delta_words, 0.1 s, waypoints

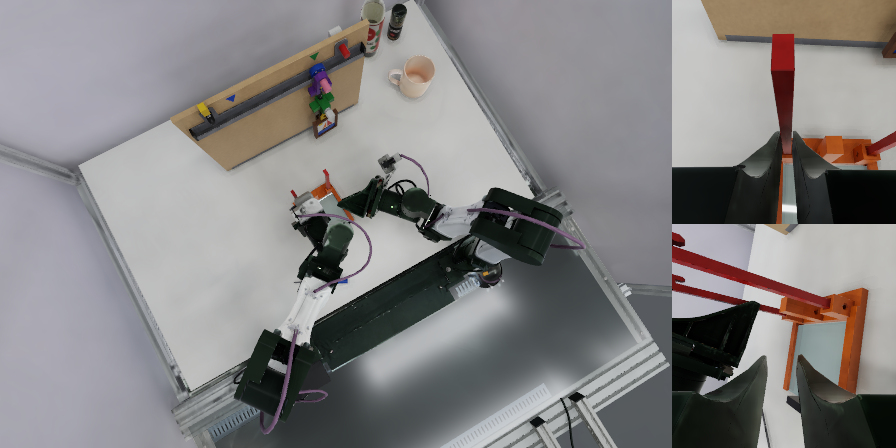R 28 873 167, -92 16 36, 31 87 38, 23. L -91 862 160, -53 25 81, 84 0 55, 8. Camera 958, 1 99 12, 100 -1 0

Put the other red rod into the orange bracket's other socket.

R right 3 near 1 tipaway 2 ccw 1 tipright 1 open 14 L right 0 cw 1 close 8
